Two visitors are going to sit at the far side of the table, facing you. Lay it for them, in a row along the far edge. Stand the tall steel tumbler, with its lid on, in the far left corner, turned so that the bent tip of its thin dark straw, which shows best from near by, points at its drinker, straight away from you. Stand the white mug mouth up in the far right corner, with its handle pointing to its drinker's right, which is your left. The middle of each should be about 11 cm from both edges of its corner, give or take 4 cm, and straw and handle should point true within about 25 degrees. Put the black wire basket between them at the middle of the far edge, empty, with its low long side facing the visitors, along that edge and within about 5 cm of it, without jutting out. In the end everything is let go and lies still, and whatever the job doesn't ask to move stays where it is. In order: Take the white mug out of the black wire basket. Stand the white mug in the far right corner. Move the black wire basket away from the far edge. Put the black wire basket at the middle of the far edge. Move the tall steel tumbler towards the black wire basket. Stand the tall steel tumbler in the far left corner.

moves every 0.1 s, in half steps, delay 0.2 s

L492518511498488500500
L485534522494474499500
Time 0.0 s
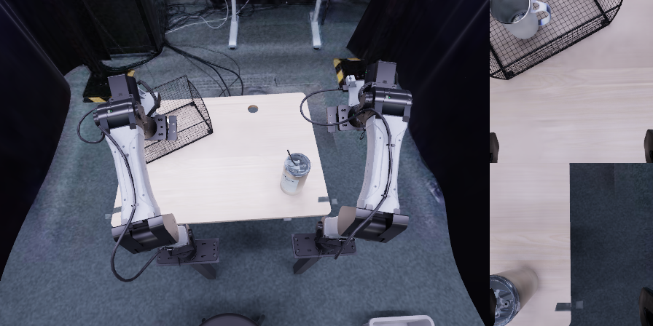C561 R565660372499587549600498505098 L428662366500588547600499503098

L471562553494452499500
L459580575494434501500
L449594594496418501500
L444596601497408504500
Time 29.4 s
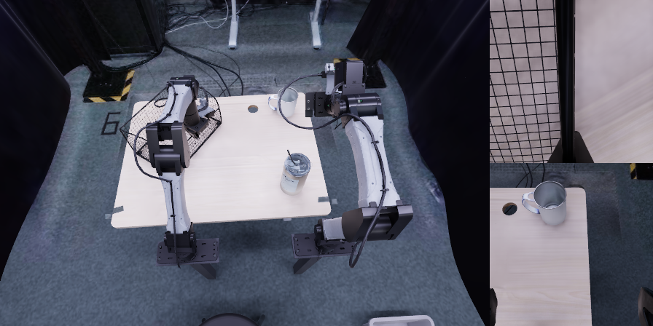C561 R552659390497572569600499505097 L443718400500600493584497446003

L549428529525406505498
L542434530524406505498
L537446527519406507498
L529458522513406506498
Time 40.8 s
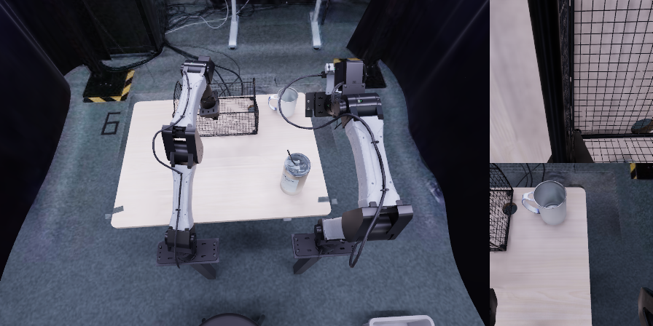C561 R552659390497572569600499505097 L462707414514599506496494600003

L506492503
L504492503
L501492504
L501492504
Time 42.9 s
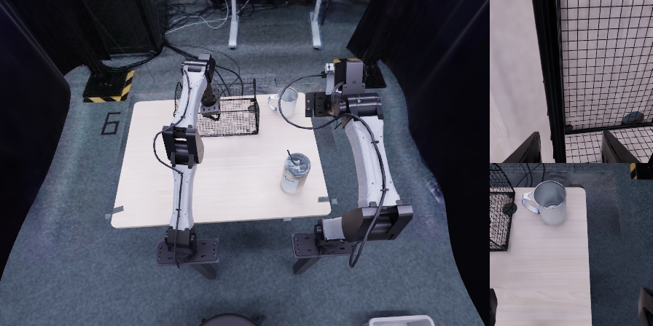C561 R552659390497572569600499505097 L463705416514598511495490599044

L499518492492500501500
L499502490496500499500
L500486488502500498500
L499462496514500498500
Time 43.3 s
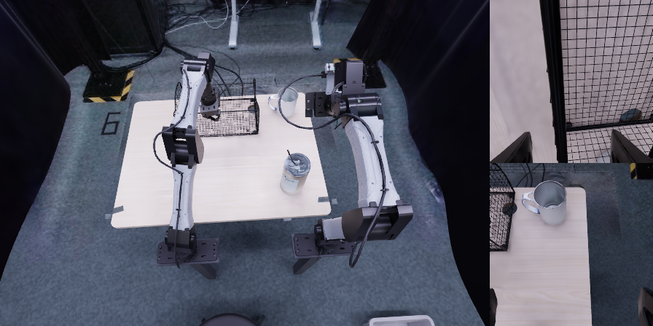C561 R552659390497572569600499505097 L463704415514598511495489599053

L501432506527500496500
L502420500531504496500
L506430489529510498500
L511462467524524503540
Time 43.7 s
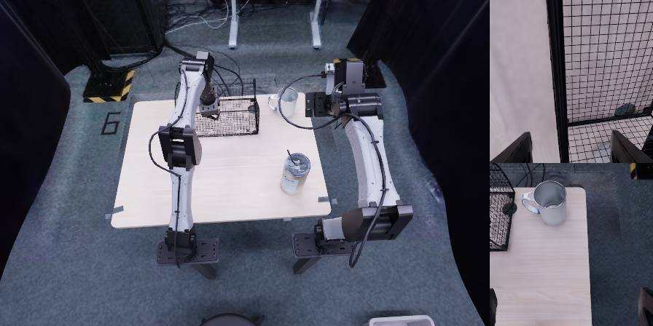C561 R552659390497572569600499505097 L463699416515597518495482598053

L519486450521536509540
L526500431524550513523
L531504423530560518505
L533504418537568521500
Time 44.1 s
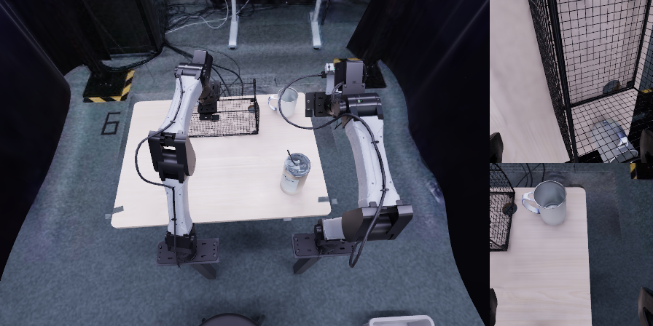C561 R552659390497572569600499505097 L466693412518593532506467594094

L538504416541572524500
L538508414543572528500
L538510414545572528500
L538512416546570531500
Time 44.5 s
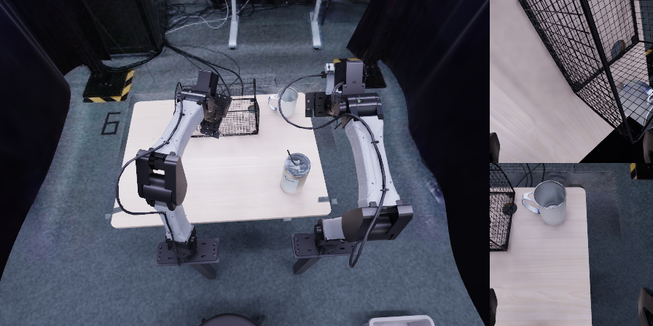C561 R552659390497572569600499505097 L472693401523587543535451580097

L536514416548570531500
L536516416550568533500
L536516414552566533500
L542516417554564534500
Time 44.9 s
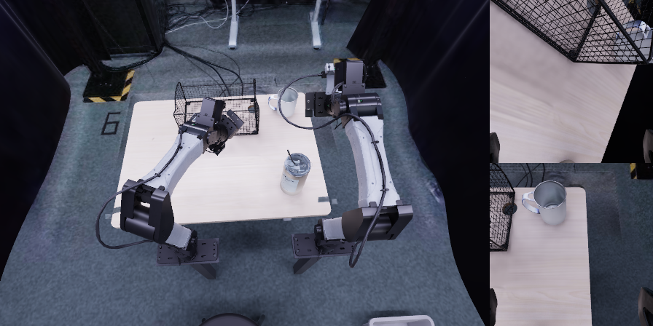C561 R552659390497572569600499505097 L481693385535575557568438540097

L543516419556560534500
L547520422558558534500
L549522422560554536500
L557524425559552538500
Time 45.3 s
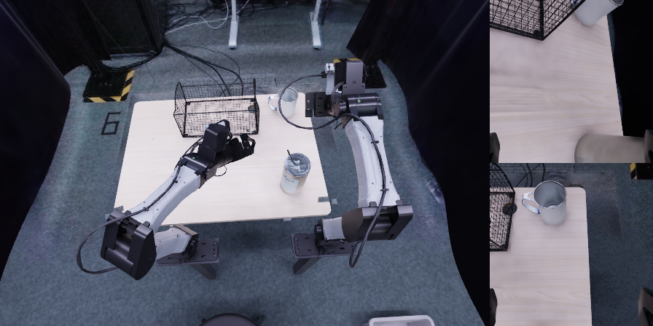C561 R552659390497572569600499505097 L490693371548560564581442493097

L560526427559550538500
L563526436559546538500
L567528440559542538500
L561522450556536534500
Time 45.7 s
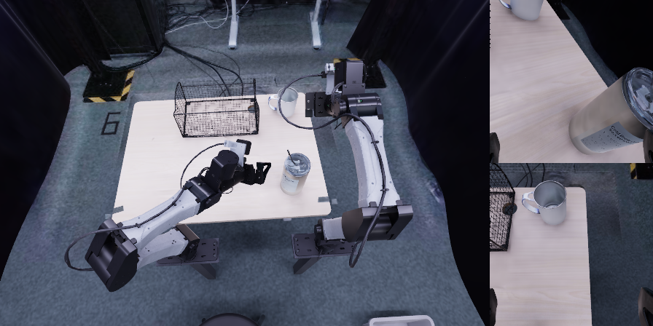C561 R552659390497572569600499505097 L503694357563546563578462450097

L556526457550528531500
L541520469539520524500
L531512478532514516500
L513512492519506511500
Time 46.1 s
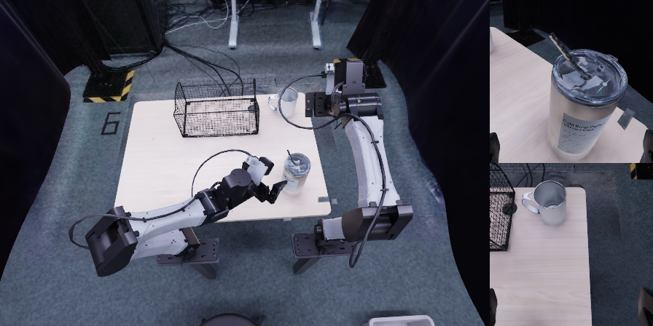C561 R552659390497572569600499505097 L516694347573534559565488425097

L502518498511500510500
L495522503503498508500
L495522503501496506500
L495520503501496506500
